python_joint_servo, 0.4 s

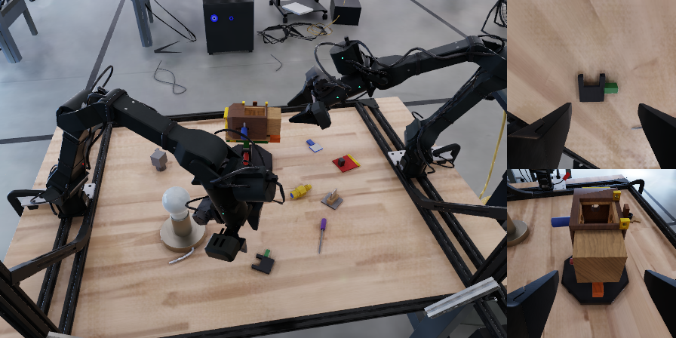R joints -22 64 37 -4 -12 -5, 105 -126 191, 15 86 -49, 98 -18 -1, 72. L joints -27 120 98 -50 -5 -174, -205 36 86, -5 -29 -95, 84 -53 12, 55. Camera -659 95 726, 72 -11 -69, -15 -99 0
right.servo_j([-0.386, 1.118, 0.651, -0.070, -0.206, -0.093])
right.gripper.move(0.072)
left.servo_j([-0.471, 2.099, 1.705, -0.877, -0.095, -3.028])
left.gripper.move(0.055)

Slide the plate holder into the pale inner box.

left.servo_j([-0.476, 2.137, 1.706, -0.858, -0.082, -3.054])
left.gripper.move(0.056)
